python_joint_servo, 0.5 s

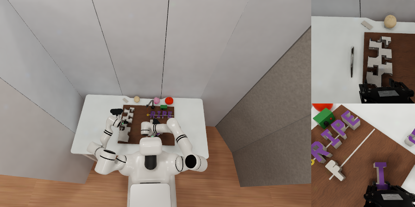R joints 92 120 -157 -60 70 80 142, 291 -29 69, 17 -22 -96, -78 -62 1, 30. L joints -22 -103 98 97 -27 -87 -31, 386 267 107, 35 2 -94, 7 -100 0, 61. Camera -140 -18 1452, 48 0 -88, 3 -100 1
right.servo_j([1.610, 2.086, -2.743, -1.054, 1.214, 1.392, 2.480])
right.gripper.move(0.030)
left.servo_j([-0.376, -1.795, 1.717, 1.697, -0.467, -1.524, -0.542])
left.gripper.move(0.061)

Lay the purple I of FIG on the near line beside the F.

right.servo_j([1.555, 1.995, -2.826, -1.110, 1.153, 1.238, 2.130])
right.gripper.move(0.019)
left.gripper.move(0.062)
